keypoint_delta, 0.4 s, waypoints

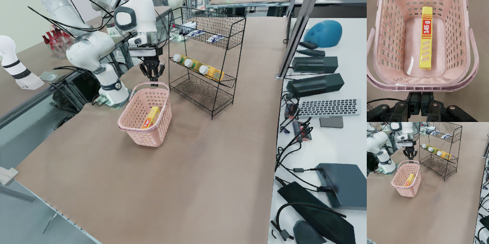R -211 460 694, -9 94 -32, -97 -1 22, 0. Camera 655, -9 75 66, 99 12 0

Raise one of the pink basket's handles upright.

R484419453509501504500502505
